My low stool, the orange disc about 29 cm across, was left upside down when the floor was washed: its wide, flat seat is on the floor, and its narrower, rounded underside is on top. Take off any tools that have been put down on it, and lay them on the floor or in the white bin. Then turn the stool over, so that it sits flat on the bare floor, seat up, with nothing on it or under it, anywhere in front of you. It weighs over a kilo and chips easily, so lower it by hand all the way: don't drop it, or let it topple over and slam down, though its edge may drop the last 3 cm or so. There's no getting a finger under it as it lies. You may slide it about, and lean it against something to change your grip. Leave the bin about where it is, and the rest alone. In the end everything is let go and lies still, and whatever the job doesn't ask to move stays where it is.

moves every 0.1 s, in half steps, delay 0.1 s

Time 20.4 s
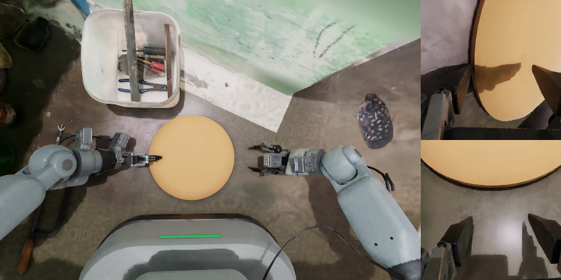C586 R550711239435576502500497600063e612597172 L473708236571571501571429502066e384590186

L531490498
L532492500
L537490499
L538488498
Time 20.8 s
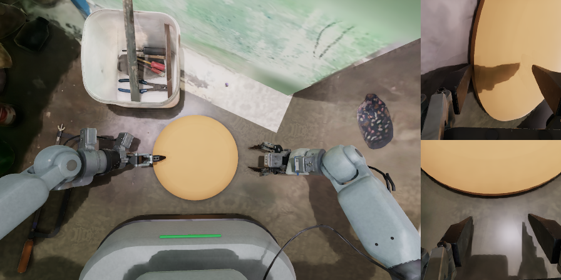C586 R550711239435576502500497600063e612596172 L477708236571571501571429502066e384589190

L531488498e500496521
L530488496e498494524
L527490496
L526490497
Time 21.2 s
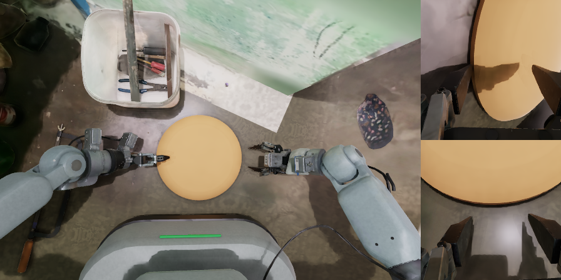C586 R550711239435576502500497600063e612596172 L480708236571570501570429502066e384589192

L524490498
L524488498
L524488498
L523488496
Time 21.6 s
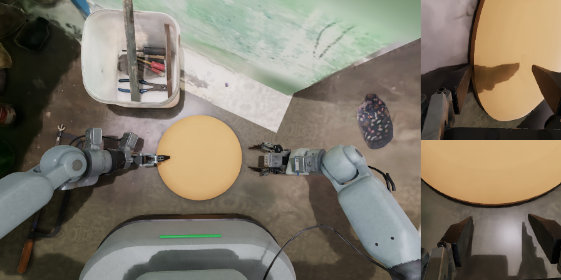C586 R550711239435576502500497600063e612596172 L480708236571570501570429502066e384589192

L521488497
L516490500
L507496500
L503498501
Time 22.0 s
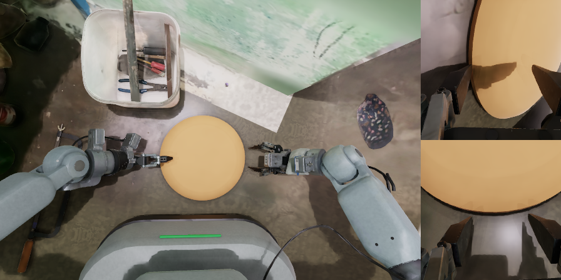C586 R550711239435576502500497600063e612596172 L482707235572569501569428502066e384589192

hold
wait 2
R497504511500490500500 L494498490500492500500
R495506519500482500500 L487498482500484500500
R495504524502488499500 L483504480499490503500
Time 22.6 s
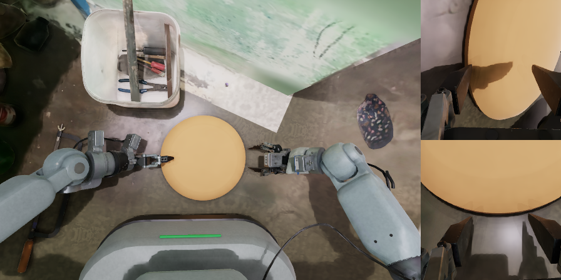C586 R550712240435576499495497600063e612597174 L484705235574568504568426504065e384589191

R498506517499490498500 L479512480499490505500
R495510512499488498500 L481512488500486504500
R493508520501490502500 L482514478498488504500
R496508514500492500500 L483514482499490505500
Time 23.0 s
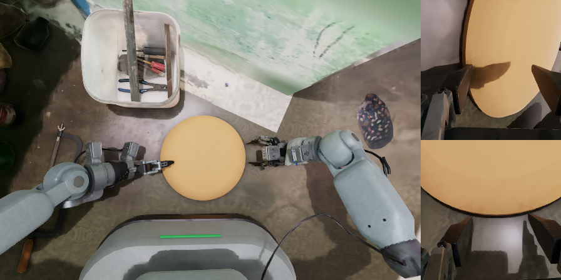C586 R549712243436576494487497599063e609599180 L484705232573567510566426510065e382588186

R499508510499494498500 L482512490499492505500
R494508506 L483516494
R495510503 L483520498
R496508500 L481522499
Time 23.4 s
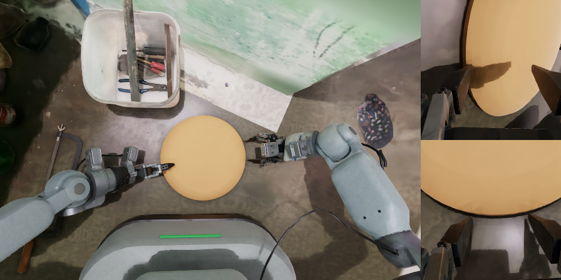C586 R549714245436576491483498599063e608601184 L484705230573567513566426514065e382588184

R498504504 L481526499
R498500504 L481526499501500506500
L481524499501500506500
L481524499500500507500
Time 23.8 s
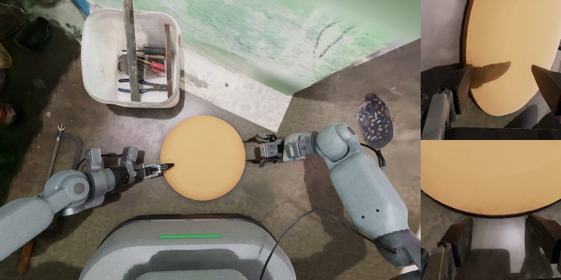C586 R548714244436576491483498599063e607601184 L484705230574566513565425513065e382588184

L481524499500500507500
L481524499500500507500
L481524499500498507500
L481524499500498507500
L482524501500500507500
L484524500500500507500
L483526498500500507500
L481524499500500507500
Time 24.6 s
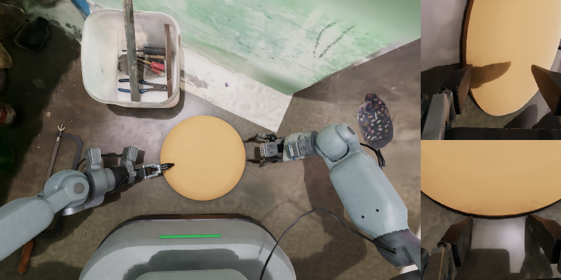C586 R548714245436576491483497598063e607601184 L484705230574566513565425514064e382588184

L481524499501500509500
L483524498501500509500
L481510499500500507500
L478496499501498506500
L478502499
L480514498
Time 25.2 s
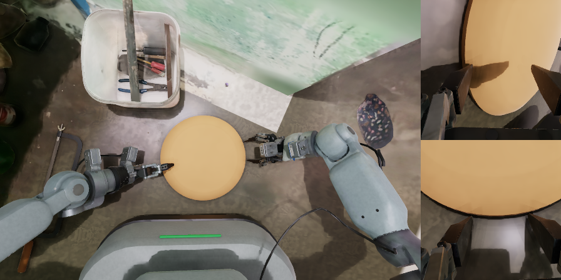C586 R548714245436576491483497598063e607601184 L484704230573567513566426514064e381587184

L481524499
L478528499
L478526499499500505500
L478522499499502505500
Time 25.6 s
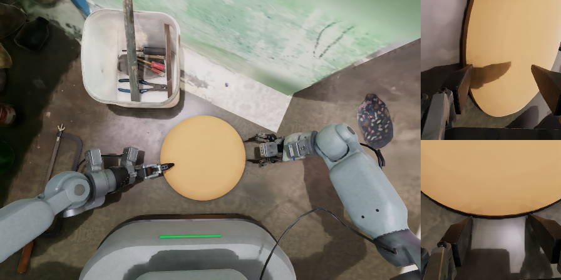C586 R548714245436576491483497598063e607601184 L484705230573567514565426514064e382588184

L481526499500500507500
L481526499500500507500
L481524499500500507500
L481524499500500507500
L481524499500500507500
L481526499500500507500
L480526498500500507500
L481526499500500507500
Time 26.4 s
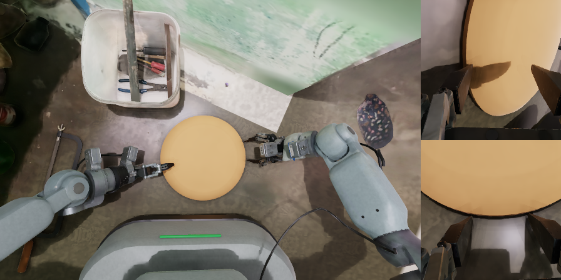C586 R548714245436576491483497598063e607601184 L484705230574566513565425514064e382588184

L481524499501500509500
L481526499501498509500
L481524499500498507500
L481524499500500507500
L481524499500500507500
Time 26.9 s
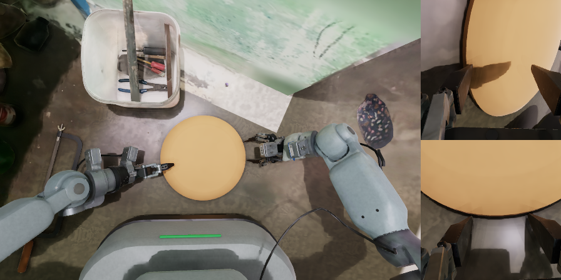C586 R548714245436576491483497598063e607601184 L484705230573567513565425514064e382588184

L480524498500500507500
L480524498500500507500
L481524499500500507500
L476506498500500507500
L470488497500500507500
L467492496
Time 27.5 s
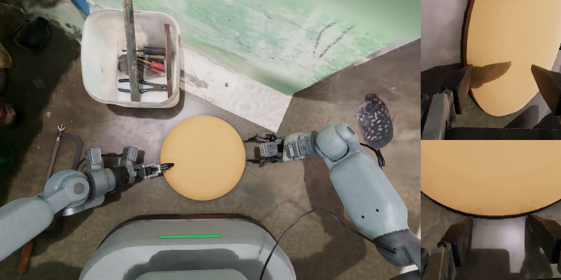C586 R548714245436576491483497598063e607601184 L484705230573567513566426514064e382587184

L470506497
L469514495
L467516496
L470522497500500507500
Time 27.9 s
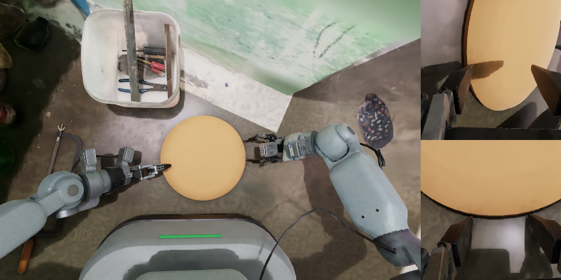C586 R548714245436576491483497598063e607601184 L482703230573567513566426514064e380585183

L475524496
L477520497
L479516496
L479514496
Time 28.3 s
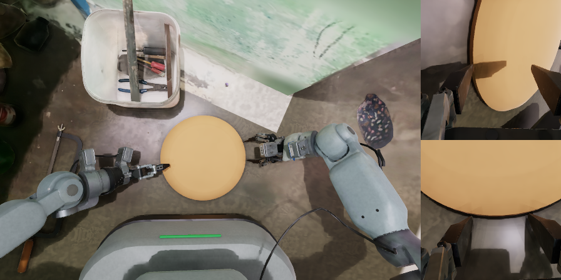C586 R548714245436576491483497598063e607601184 L481704230573567513566426514064e380585183

L479514496
L479514496
L485512497
L490508499
L495504499
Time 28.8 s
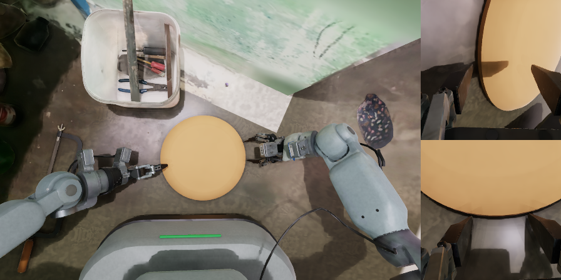C586 R548714245436576491483497598063e607601184 L479705229571569513567427514064e380585183

hold
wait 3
L503506501
L506512503
L506508503
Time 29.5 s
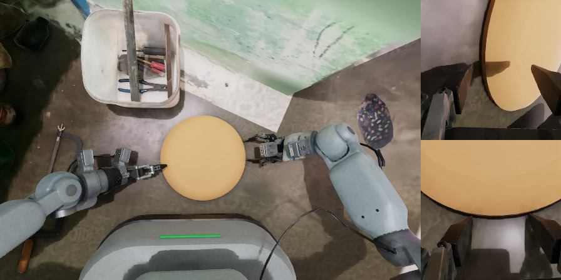C586 R548714245436576491483497598063e607601184 L479707229571569513568428514064e380586183

L507504505
L512504505
L516502504
L512502505
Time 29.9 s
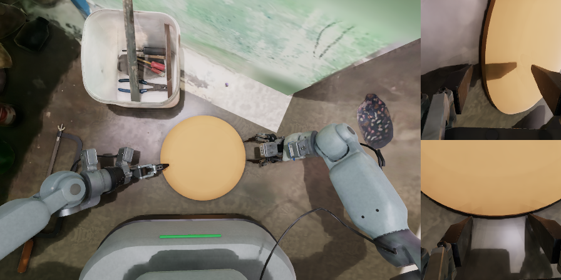C586 R548714245436576491483497598063e607601184 L480708229571569513568428514064e381587184

L509504507
L505504504
L504504502
hold
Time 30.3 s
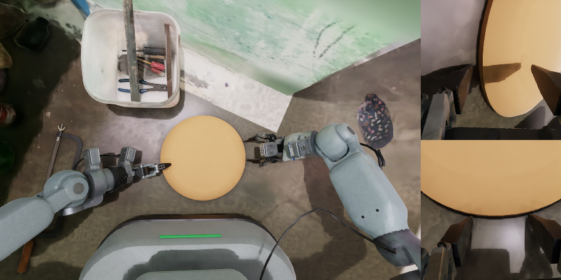C586 R548714245436576491483497598063e607601184 L481709230571569513568428514064e382588184

L504500502
L502498503
L502498503
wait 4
R493500500
R485500497 L497502499
R481498495
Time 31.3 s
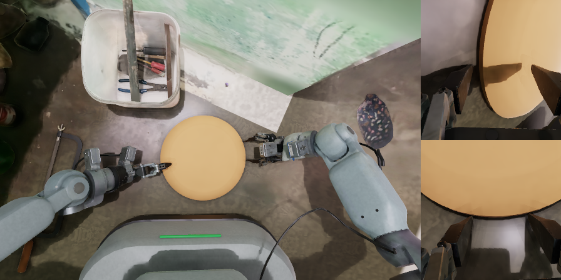C586 R548714245436577491483497599063e607601184 L482709230571569513568428514064e383589184

R482498492
R482498492
R479496492
R476496491
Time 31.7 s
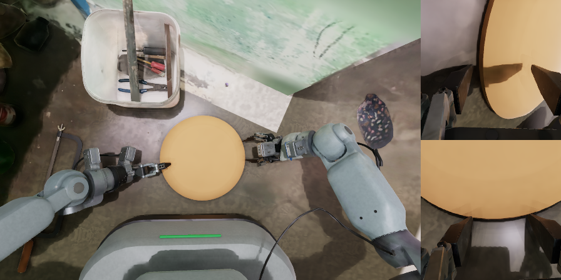C586 R547714245437577491483497599063e607601184 L481709230571569513568428514064e383589184

R473496490 L502500499
R473496490 L504500500
R479496492 L507500500
R482498492 L507498500
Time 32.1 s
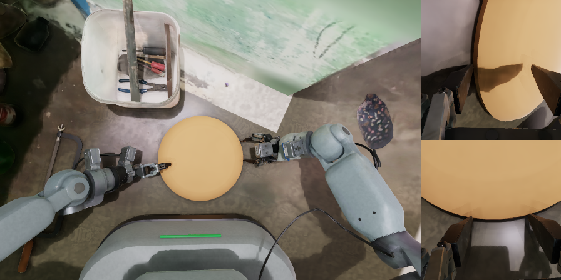C586 R545714245437577491483497599063e607602183 L482709230571569513568428514064e383589184

R484498493 L503498501
R484498493 L503498501
R483498491 L503498501
R483498491 L503496501
R484498493 L503498501
R484498493 L503498501
R484498493 L503498501
R484498493 L503498501
R484498493 L503498501
R484498493
R484498493
R484498493
R484498493
R483500491 L503496501
R481502491 L505494501
R481502491 L505486501
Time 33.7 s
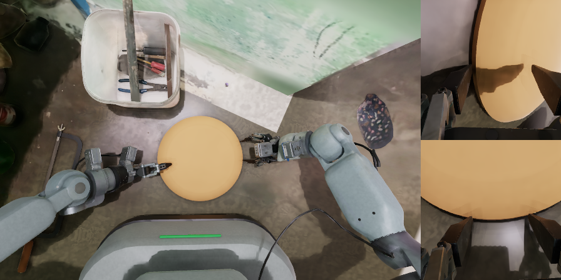C586 R545714245437577491483497599063e607602183 L482709230571570513568428514065e383589184

R482504492 L505480501
R482504492 L505484501
R482502492 L505484501
R482502492 L505482501
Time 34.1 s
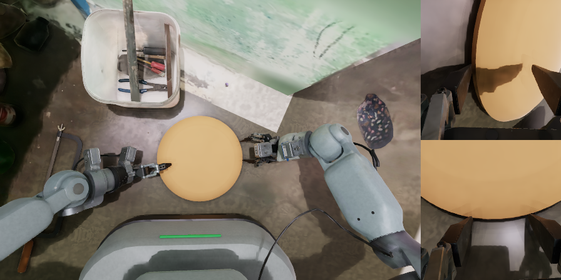C586 R544714245437577491483497599064e606602183 L482707230570570513569429514065e382587184

R482502492 L506482503
R482502492 L508482502
R482502492 L508482502
R484500493 L508484502
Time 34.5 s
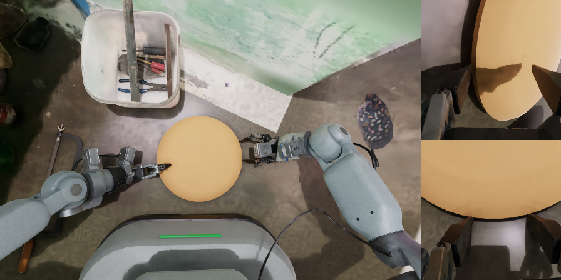C586 R544715245437577491483497599064e606602183 L482705230570570513569429514065e381586184

R484500493 L508488502
R484498493 L508492502
R485498495 L509492504
R485498495 L509492504
R487498494 L509492504
R487498494 L508494502
R485498495 L508494502
R485498495 L508494502
R487498494 L508494502
R487498494 L506494503
R485498495 L506494503
R485498495 L508494502
R487498494 L508494502
R487498494 L506494503
R485498495 L508478502502500496500
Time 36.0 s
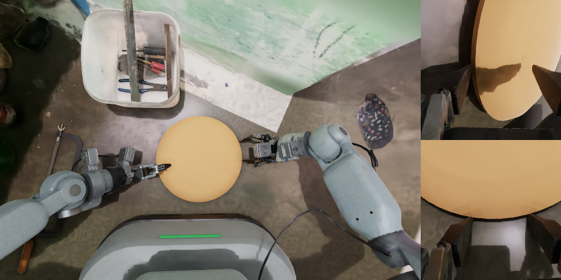C586 R544715244437577491483497599064e606602183 L482704230570570513569429514066e380586184

R485498495 L511462503
R487498494 L514446504501500495500
R485498495 L516438504500500493500
R485498495 L521434504
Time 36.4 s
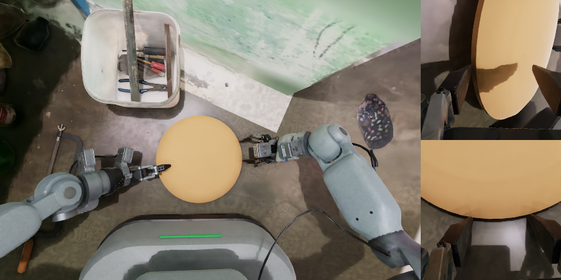C586 R544715244437577491483497599064e606602183 L482697230571569513567427514066e377582183

R485496495 L524430505
R485496495 L530428503
R485496495 L533426504502500496500
R486496496 L538426506e491486489
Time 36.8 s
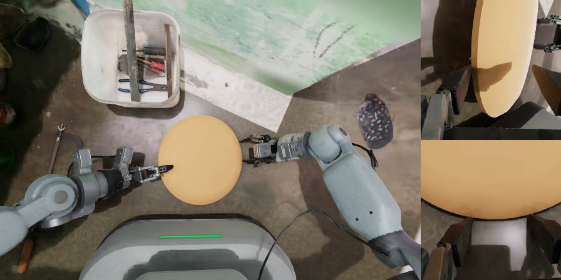C586 R544715244437578491483498599064e606602183 L485684231572568513567427514066e374576182

R486496496 L542426505e494492490
R485496497 L531452505
R485494497 L527452503
R485494497 L523446503
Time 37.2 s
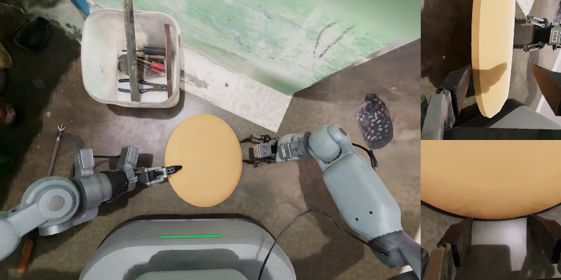C586 R544715244438578491483498599064e606602183 L492672232573567514565426514066e373574181

R487494498 L547452509499502505500
R491494501 L564474514498502513500
R491494501 L550484510500500507500
R491496501 L539494507499500510500
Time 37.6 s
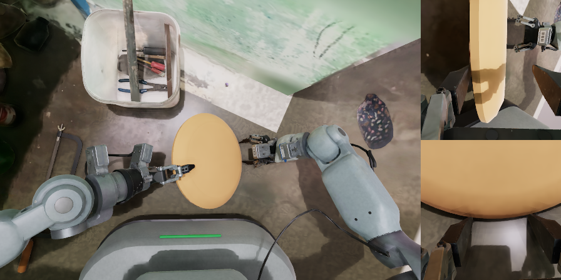C586 R543715243437577491483498599064e605602183 L502665233570570513569429514066e375578184

R494496501 L532514507496500521500
R496496500 L534502506499502514460
R496498500 L518498503499502510460e524530505
R497498502 L500506500498500508460e513518499
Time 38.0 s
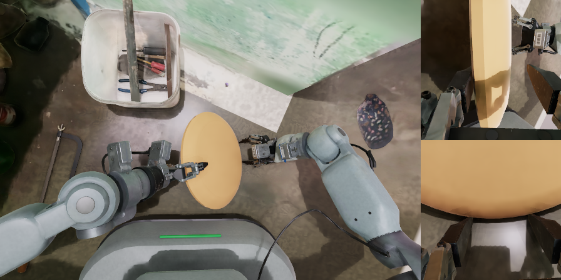C586 R543715243437577491483498599064e605602183 L509664235564576512575435515056e381586187

L501504502498498504463
R524484505 L503494501497498511466
R550470510 L505484501497500518466
R572466516 L505478504497502523466
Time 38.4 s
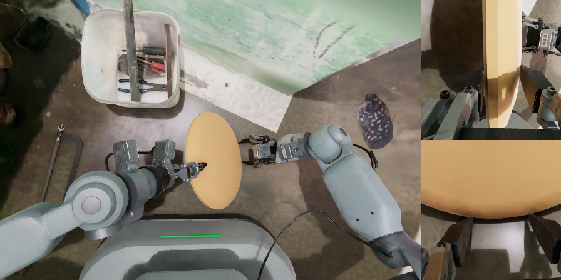C586 R543712244435575491483497598063e607602183 L510663235558581510579442517036e385590189

R564484511 L501486506499500514490
R562484508 L502488508499500514490
R571476507 L503484505498500520490
R590472515 L504480507499500522490
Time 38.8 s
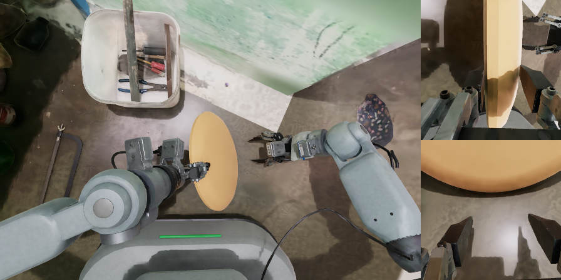C586 R552706246434575491482497598063e611598183 L512659235547588508586452518035e391596194

R563484512 L502488508498500513490
R562484510 L504488507498500513490
R573476510 L505484509498500520490
R588472516501502495500 L509478511499500519490e544502576
